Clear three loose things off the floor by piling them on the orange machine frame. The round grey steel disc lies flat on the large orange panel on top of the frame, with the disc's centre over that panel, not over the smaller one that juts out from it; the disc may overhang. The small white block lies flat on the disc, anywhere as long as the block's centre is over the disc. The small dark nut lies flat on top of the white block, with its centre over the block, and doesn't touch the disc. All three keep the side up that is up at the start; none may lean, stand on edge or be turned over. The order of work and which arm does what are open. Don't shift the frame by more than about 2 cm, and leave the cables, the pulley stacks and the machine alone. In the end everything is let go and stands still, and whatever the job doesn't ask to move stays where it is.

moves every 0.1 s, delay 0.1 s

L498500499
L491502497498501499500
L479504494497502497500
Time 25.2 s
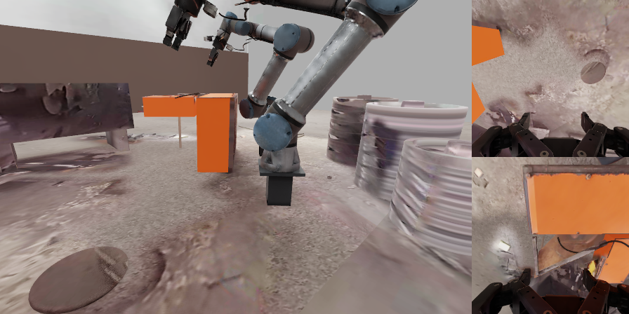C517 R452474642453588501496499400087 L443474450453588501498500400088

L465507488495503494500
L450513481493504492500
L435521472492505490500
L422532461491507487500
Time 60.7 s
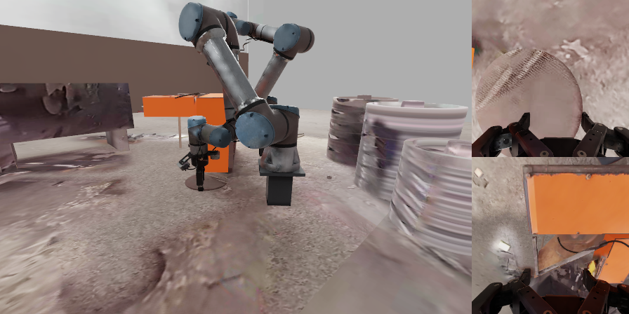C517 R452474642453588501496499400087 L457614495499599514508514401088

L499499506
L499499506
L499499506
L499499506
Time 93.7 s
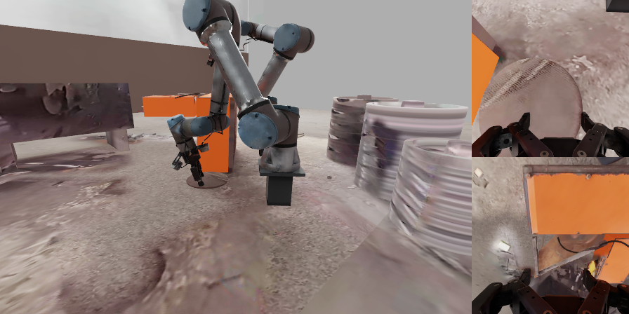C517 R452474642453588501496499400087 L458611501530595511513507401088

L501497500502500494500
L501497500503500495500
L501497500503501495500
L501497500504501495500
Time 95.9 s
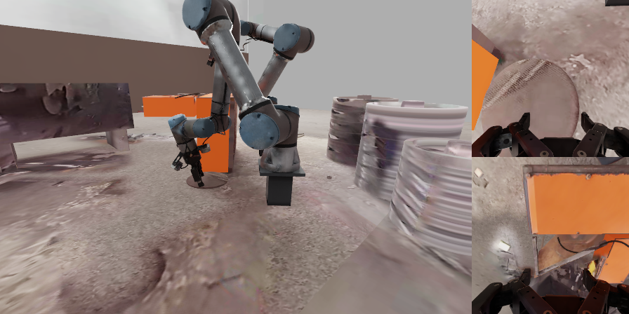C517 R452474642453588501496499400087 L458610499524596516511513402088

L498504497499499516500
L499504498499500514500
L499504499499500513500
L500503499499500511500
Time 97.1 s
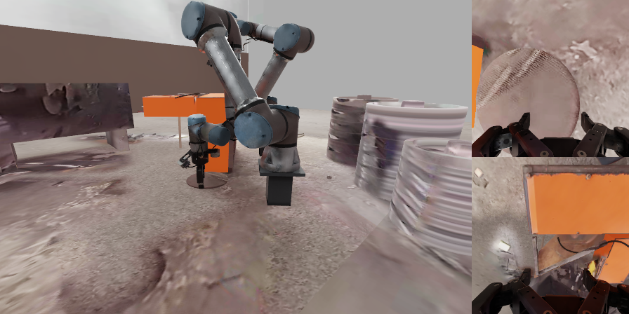C517 R452474642453588501496499400087 L457613499499599514508514401088

L501502502
L501502501
hold
hold
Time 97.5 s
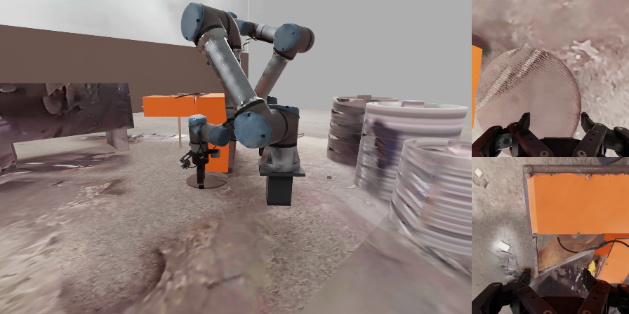C517 R452474642453588501496499400087 L457613499499599514508514401088

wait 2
L500500501
hold
L500500501
L500500502
L500500502
L500500503
L500500503
L500500503
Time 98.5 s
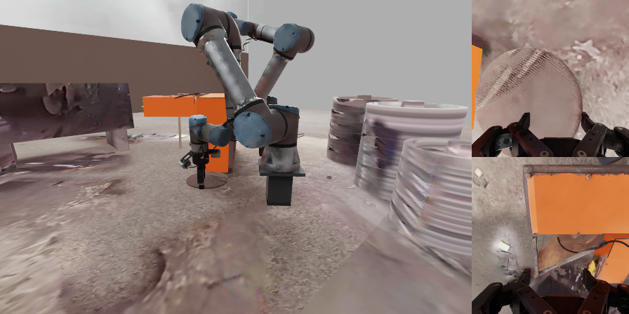C517 R452474642453588501496499400087 L457614500499599513508513401088

L500500503
L500500503
L500500503
L500499503
L500499503
L500499503
L500499503
L500499503
L500499503
L500498504
L500498504
L500497504
L500497504500500500500
L499496505499500500500
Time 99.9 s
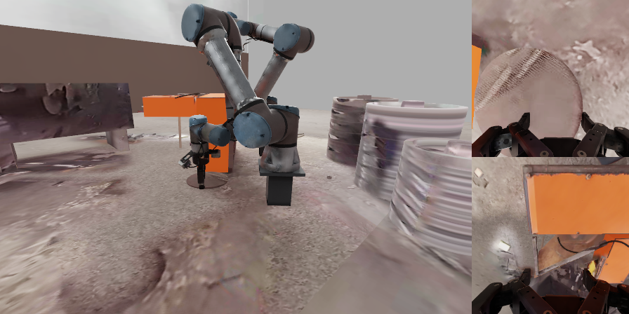C517 R452474642453588501496499400087 L457614500499599512509512401088

L499495505499500499500
L499495505499500497500
L498496505500500495500
L499496505500500494500
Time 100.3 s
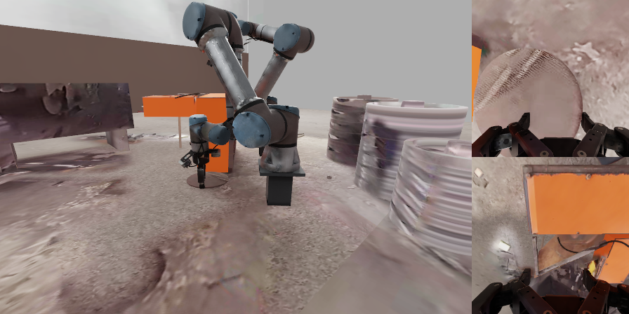C517 R452474642453588501496499400087 L457613500500599510509510401088

L499496505501500494500
L499496505501500493500
L499496505501501493500
L499496506501501493500
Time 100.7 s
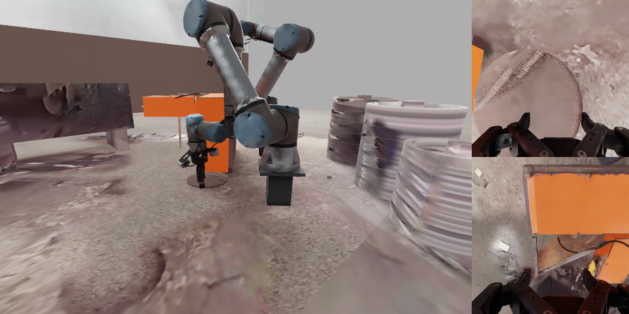C517 R452474642453588501496499400087 L458613500505599510510509401088

L499496506501501495500
L498496505501500497500
L498496505
L498497505
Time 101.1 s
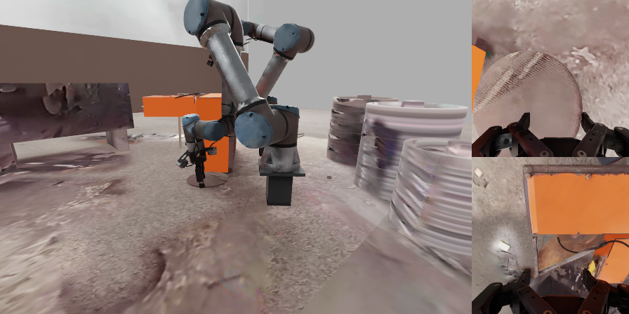C517 R452474642453588501496499400087 L458613500510599509510508401088

L498497505
L498497505
L498497505
L498497505
L498497505
L498497505
L498498505
L498498505
L498498505
L498498506
L498498506
L498497506502500499500
L499497506
L499497506502500497500
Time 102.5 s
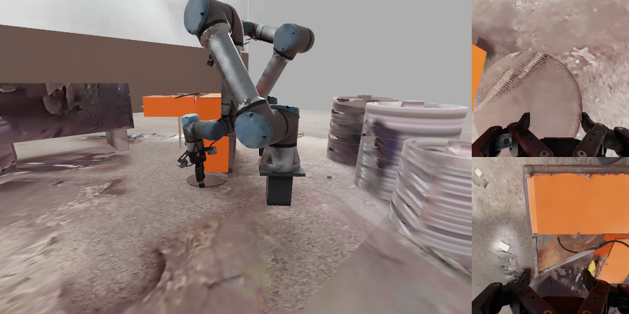C517 R452474642453588501496499400087 L458613500511599509510508401088

L499497506502500497500
L498496506502500497500
L498496506502500497500
L498496506502500497500
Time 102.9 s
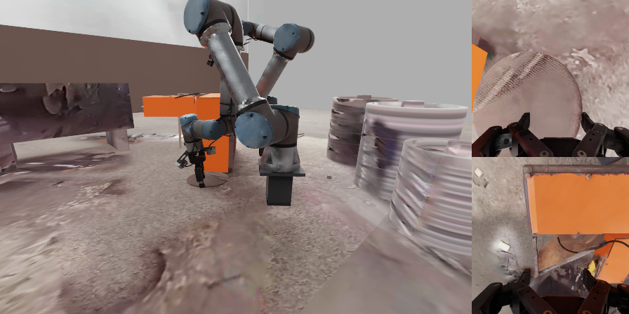C517 R452474642453588501496499400087 L458613500513599509510507401088

L498496506502500497500
L498496506502500497500
L498497506502499497500
L498497506501499496500
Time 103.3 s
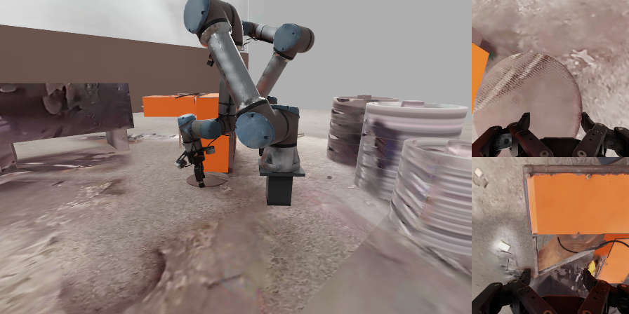C517 R452474642453588501496499400087 L458613500516598509511507401088

L498497506501499496500
L498496506502500497500
L498496506
L498496506
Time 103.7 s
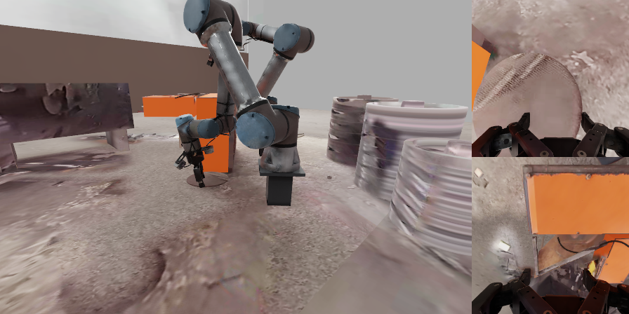C517 R452474642453588501496499400087 L458613500519598508512506401088

L498497506
L498497506
L498497506
L498497506
L498497506
L498497506
L499497507502502500500
L499497507502503500500
L499497507502504500500
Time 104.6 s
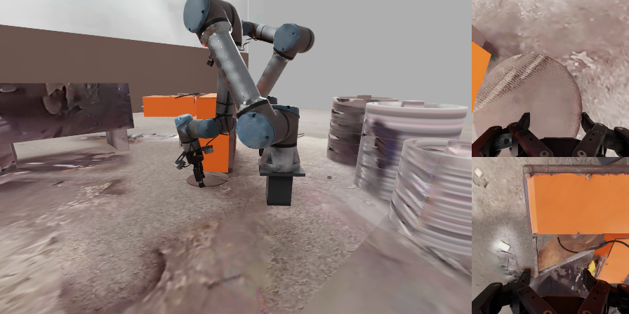C517 R452474642453588501496499400087 L458612500520598509511507401088

L500496507503504500500
L500496507503504501500
L500496507503504501500
L500496507503505500500
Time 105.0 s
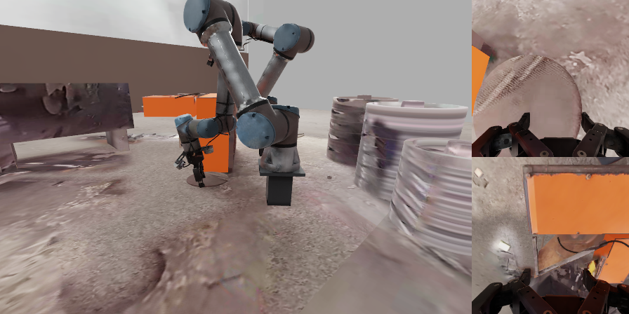C517 R452474642453588501496499400087 L458612500520598508508507401088

L500496507503504500500
L499497507503503500500
L499497506
L498497506
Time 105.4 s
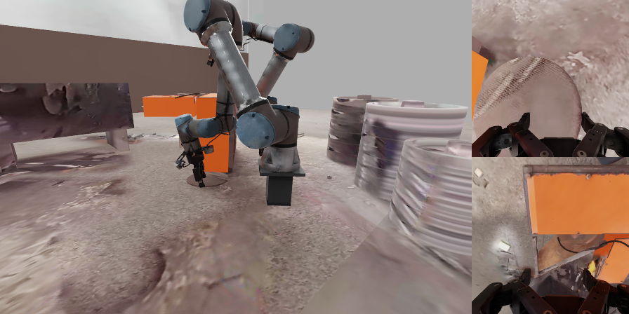C517 R452474642453588501496499400087 L459612500521597509505508400088

L498497506
L498497506
L498497506
L498497506
L498497506501500499500
L498496506501499497500
L498496506501499495500
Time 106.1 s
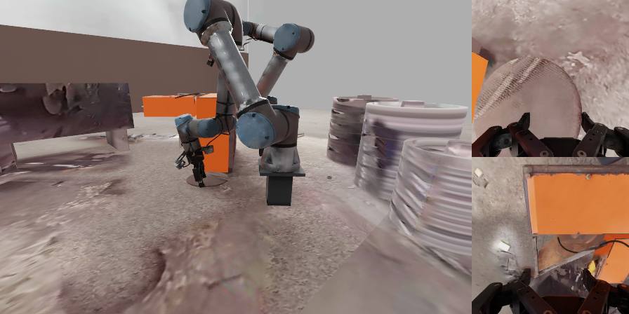C517 R452474642453588501496499400087 L459612500521597509504508400088

L498495506501499494500
L498495507501499493500
L498495507501499492500
L498495507501499492500
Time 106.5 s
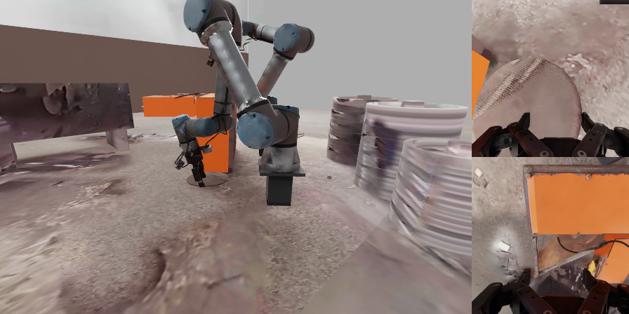C517 R452474642453588501496499400087 L459612500526596508506507400088

L498495507501498492500
L500500500500500500500
hold
L500501495
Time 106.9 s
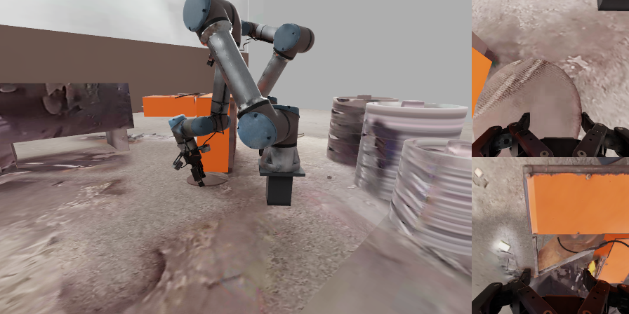C517 R452474642453588501496499400087 L459612500530595507507506400088

L500501494
L500501494
L500501495
L500500497
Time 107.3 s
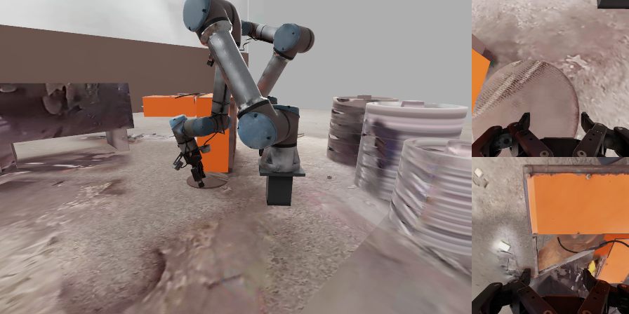C517 R452474642453588501496499400087 L459612499528596508506506400088

L500500498
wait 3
L499501500500500505500
L499501500501500510500
L499502500501500514500
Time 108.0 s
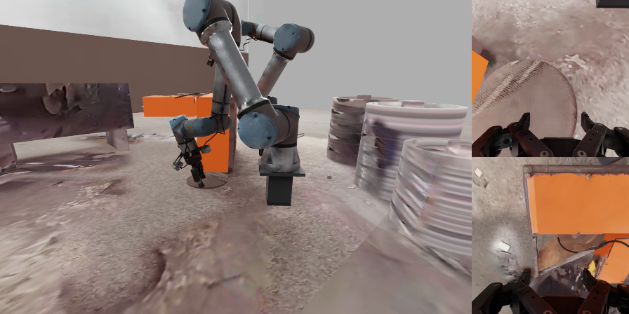C517 R452474642453588501496499400087 L459612498527596508506506400088

L499503500501501517500
L499503500501501516500
L499503501501501516500
L499503501501501516500
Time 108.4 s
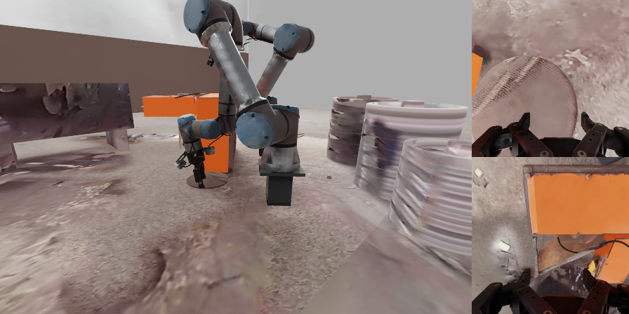C517 R452474642453588501496499400087 L458613498515599508504508400088

L499502501501500513500
L499502502500500510500
L500502502500500508500
L500503503500500505500
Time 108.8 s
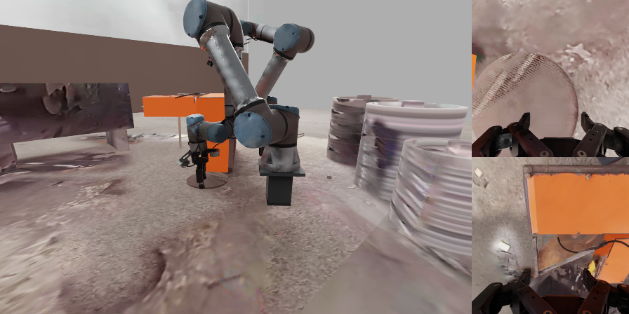C517 R452474642453588501496499400087 L458613498504600509503509400088

L500503503
L500502502
L500501501
L500501501
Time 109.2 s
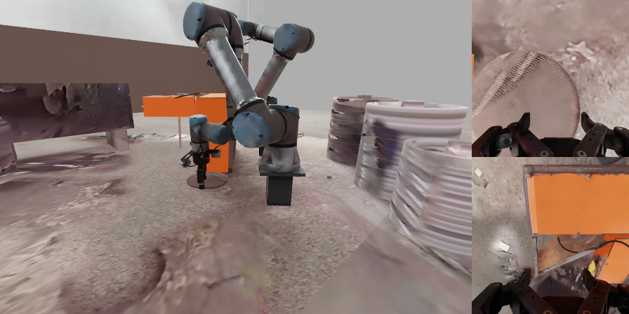C517 R452474642453588501496499400087 L458614499500600509503509400088

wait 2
L501501501
L502501502
L502501502
L501501502
L501501502
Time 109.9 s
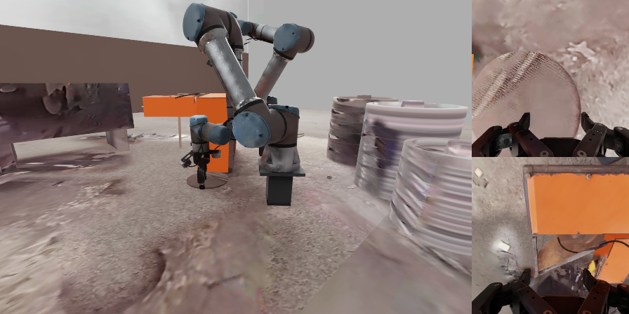C517 R452474642453588501496499400087 L458614499500600509503509400088

L500500503
L500500503
L500500504
L500500504
L500500504
L500500500
hold
L500499500
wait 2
L499498500
L499498501
L500498501
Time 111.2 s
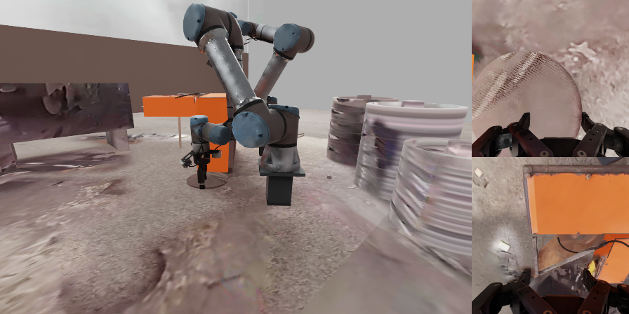C517 R452474642453588501496499400087 L458614500500600509503509400088

L500498502
L500498502
L500499502
L500499502
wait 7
L500500501
hold
L500501501
hold
L500500502
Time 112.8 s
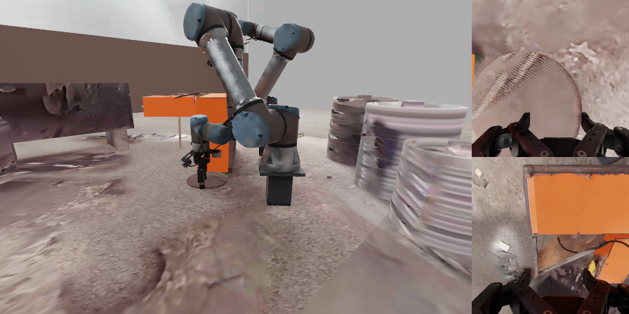C517 R452474642453588501496499400087 L458614500500600508503508400088

L500500502
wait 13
L500500502
L500501502
L500501502
L500501502
L499500502
L499500502
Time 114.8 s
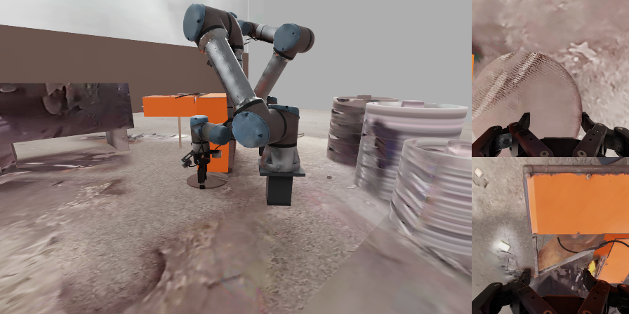C517 R452474642453588501496499400087 L458615500500600508503508400088

L499500502
L499500502
L499500502
L499500502
L500500502
L500499502
L500499503
L500499503
L500499503
L500499503
L500499503
L500499503
L500499503
L500499503
L500499503
L500499503
L500499503
L500499503
L500499504
L500499504
L500499504
L500499504
L500499504
L500499504
L500499504
L500499504
L500499504
L500499504
L500498504
L500498505
L500498505
L499497505
L499497506
L499497506
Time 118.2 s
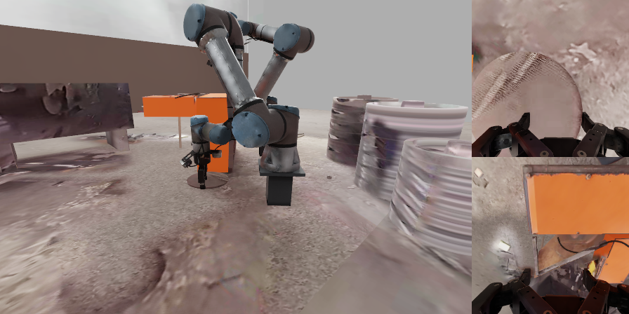C517 R452474642453588501496499400087 L459615500500600508503508400088

L499496506
L498496506
L498496506
L498495506
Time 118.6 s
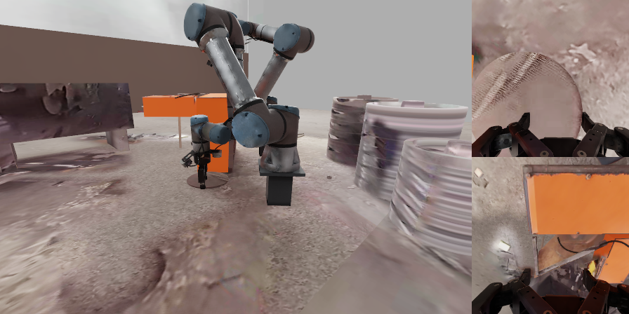C517 R452474642453588501496499400087 L459614500500600507503507400088

L498495506501500501500
L498495506
L498495506
L499495506
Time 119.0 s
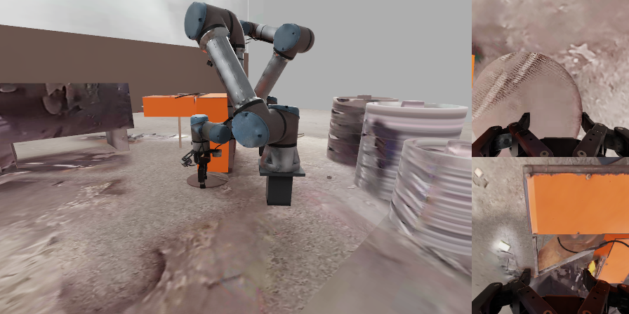C517 R452474642453588501496499400087 L459614500500600507503507400088

L499496506
L499496506
L499497506
L498497506
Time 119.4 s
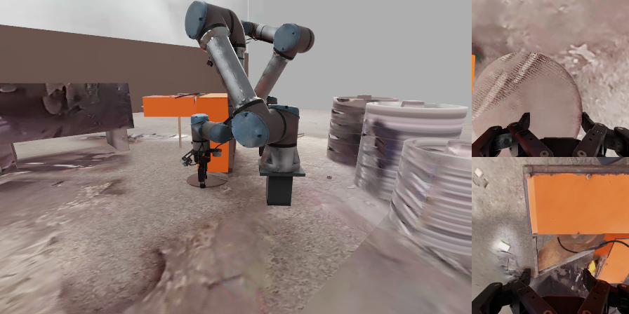C517 R452474642453588501496499400087 L459613500500600507503507400088

L498497506
L498498506
L498498506
L498498506
L498498506501501499500
L498497506
L499497506501501498500
L499497506501500497500
L499497506501500497500
L499497506501500496500
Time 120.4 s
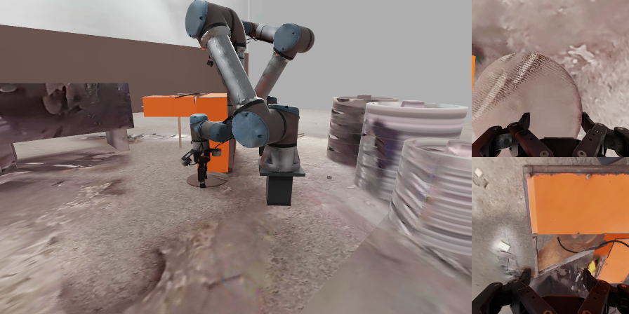C517 R452474642453588501496499400087 L459613500502600506503506400088

L499497506501500496500
L498497506502500496500
L498497506502500497500
L498497506502500497500
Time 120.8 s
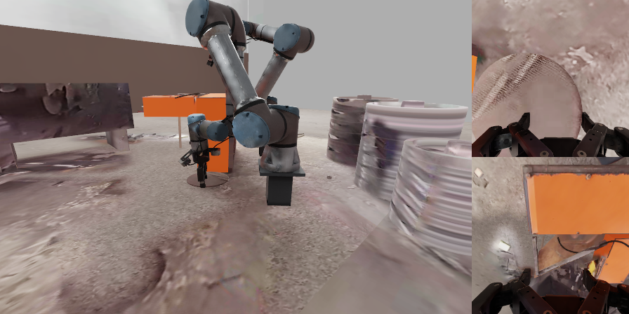C517 R452474642453588501496499400087 L459613500505600506503506400088

L498497506502500497500
L498497506502501497500
L499497506501501496500
L499497506501501496500
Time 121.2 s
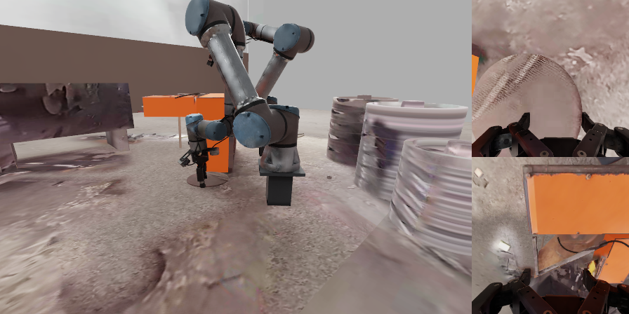C517 R452474642453588501496499400087 L459613500508600506503506400088

L499497506501500496500
L499497506502500496500
L498497506502500497500
L498497506502500497500
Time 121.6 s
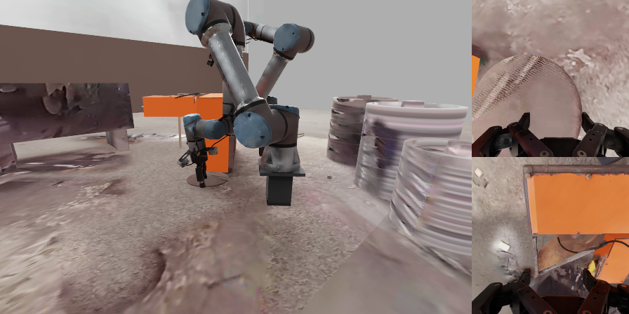C517 R452474642453588501496499400087 L459613500511599506503505400088

L498497506502500497500
L498497506502500497500
L498497506501500496500
L499497506501500496500
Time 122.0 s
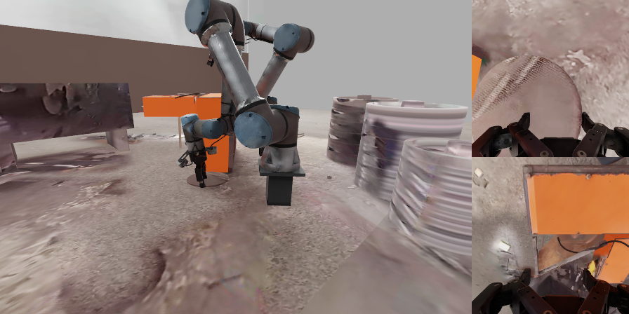C517 R452474642453588501496499400087 L459613500514599506504505400088

L499496506501500496500
L499496506502500497500
L498496506502500498500
L498497506
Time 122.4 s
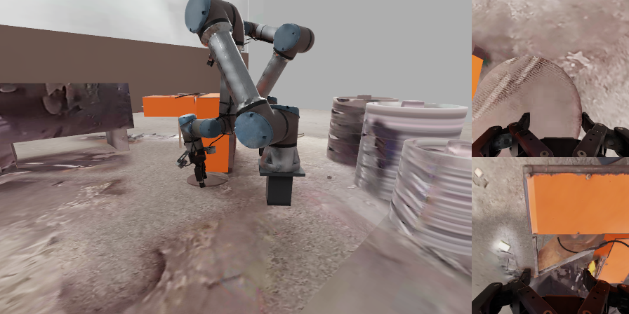C517 R452474642453588501496499400087 L460613500518598505504505400088

L498497506
L498497506
L498497506
L498497506
L498498506
L498498506
L498498506502500499500
L498497506501500498500
L498497506501500497500
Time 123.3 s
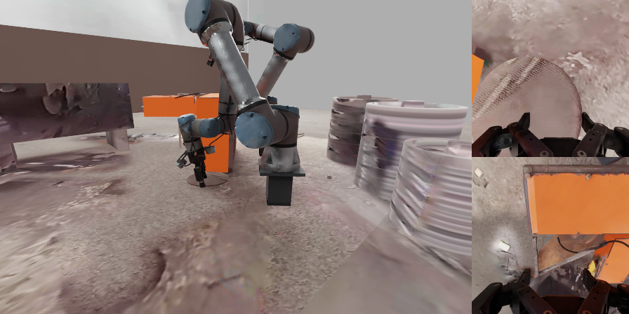C517 R452474642453588501496499400087 L460613500519598506504505400088

L498497506501500497500
L498497506501500497500
L498497506502500497500
L498497506502500496500
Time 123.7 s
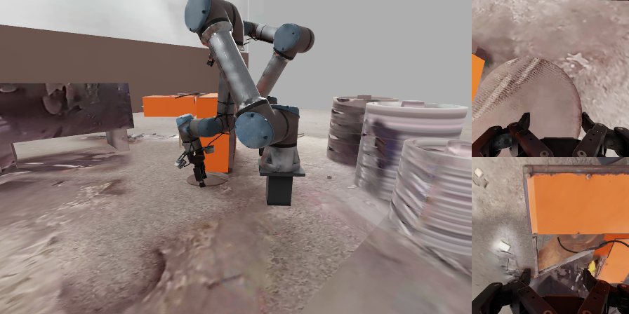C517 R452474642453588501496499400087 L460613500521598505504504400088

L498496506502500496500
L498496506502500496500
L499496506501500496500
L499497506501500497500
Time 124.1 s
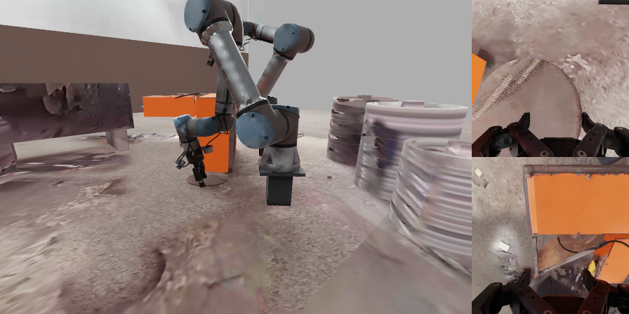C517 R452474642453588501496499400087 L460612500525597505504504400088

L499497506501500497500
L498497506501500497500
L498497506501500496500
L498497506502500496500
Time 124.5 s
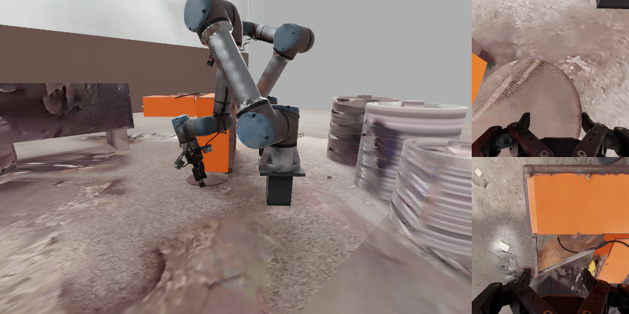C517 R452474642453588501496499400087 L460612500527596505504504400088

L498497506502500496500
L499497506502500496500
L499497506501500496500
L499497506501500496500
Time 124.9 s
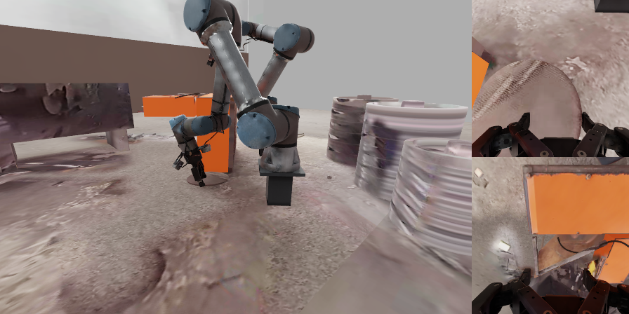C517 R452474642453588501496499400087 L460612500531595505504504400088

L499497506501500496500
L499497506501499497500
L499497506502499497500
L499497506502499497500
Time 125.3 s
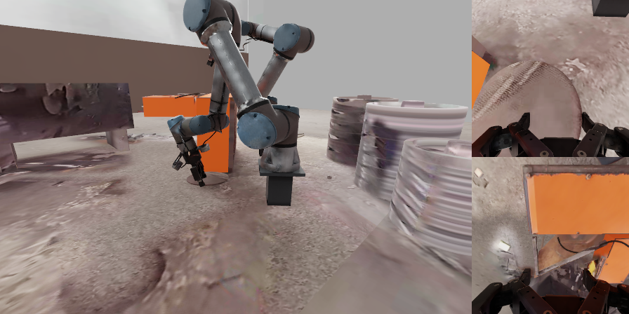C517 R452474642453588501496499400087 L460612500534594504505503400088

L499497506502500496500
L499497506501500496500
L499497506501500496500
L498498506501500496500
